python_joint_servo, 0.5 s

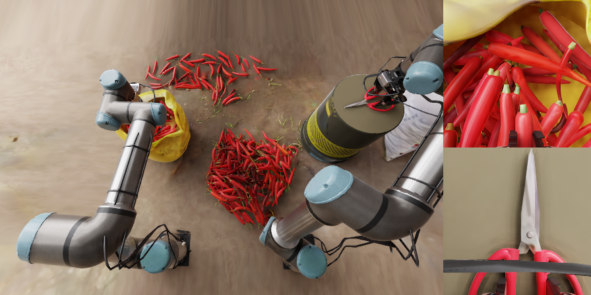R joints 55 -68 54 -77 -90 39, 601 -562 379, 0 0 -100, 96 27 0, 39. L joints 86 -79 88 -99 -90 -184, 579 400 250, 0 0 -100, 0 -100 0, 16. Camera 144 -4 1131, 32 6 -94, 2 -100 -6
right.servo_j([0.954, -1.180, 0.950, -1.338, -1.573, 0.685])
right.gripper.move(0.039)
left.servo_j([1.506, -1.370, 1.528, -1.728, -1.569, -3.205])
left.gripper.move(0.016)

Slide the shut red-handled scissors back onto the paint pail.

right.servo_j([0.955, -1.164, 0.868, -1.272, -1.573, 0.686])
right.gripper.move(0.054)
left.servo_j([1.506, -1.379, 1.317, -1.508, -1.569, -3.205])
left.gripper.move(0.036)
